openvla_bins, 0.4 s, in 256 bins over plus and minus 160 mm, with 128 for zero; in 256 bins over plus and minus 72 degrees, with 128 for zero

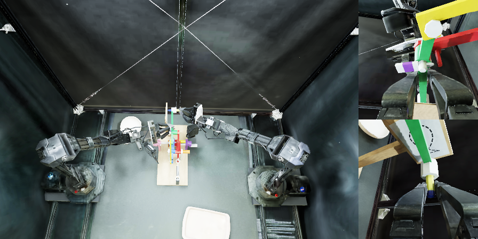R 8 -42 1151, -85 -33 41, 0 -77 -64, 10. L -32 37 1097, 97 -19 14, 0 58 81, 12. Camera 1249, 2 -43 -90

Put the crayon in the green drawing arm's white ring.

128 128 129 128 128 128 0 130 129 127 128 129 129 0
